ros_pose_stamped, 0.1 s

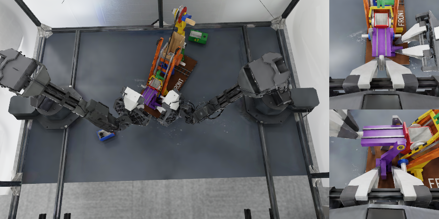R -1 17 33, 47 72 -51, 84 -54 0, 24. L -23 95 93, 60 -37 -71, -53 -85 0, 11. Camera -319 -13 968, 30 1 -95, -2 -100 -1
right_pose: {position: {x: -0.0013, y: 0.0166, z: 0.0335}, orientation: {x: -0.763, y: -0.415, z: -0.434, w: 0.236}}
right_gripper: {position: 0.0238}
left_pose: {position: {x: -0.0234, y: 0.0949, z: 0.0930}, orientation: {x: 0.890, y: -0.255, z: 0.364, w: 0.102}}
left_gripper: {position: 0.0109}

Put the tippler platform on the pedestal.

right_pose: {position: {x: -0.0036, y: 0.0165, z: 0.0344}, orientation: {x: -0.761, y: -0.419, z: -0.434, w: 0.239}}
right_gripper: {position: 0.0240}
left_pose: {position: {x: -0.0234, y: 0.0950, z: 0.0930}, orientation: {x: 0.890, y: -0.255, z: 0.364, w: 0.102}}
left_gripper: {position: 0.0000}
